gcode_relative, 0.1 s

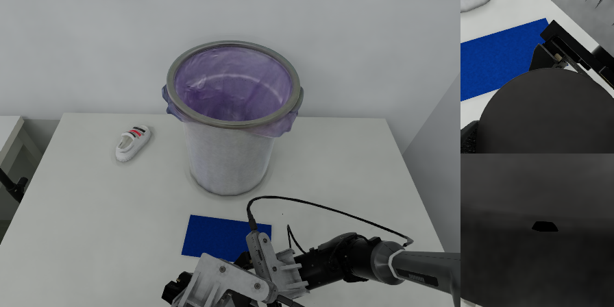R 149 2 87, -19 87 -46, 96 25 9, 80. L 136 14 169, 61 -31 -73, -43 -90 2, 83. Camera -8 16 690, 63 -1 -77, 0 -100 2

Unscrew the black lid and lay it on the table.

T1 G91 G1 X0.0 Y0.0 Z0.0 A0.0 B0.0 C0.0 S39.2
T2 G91 G1 X-1.1 Y1.9 Z4.0 A0.0 B0.0 C-1.4 S42.3
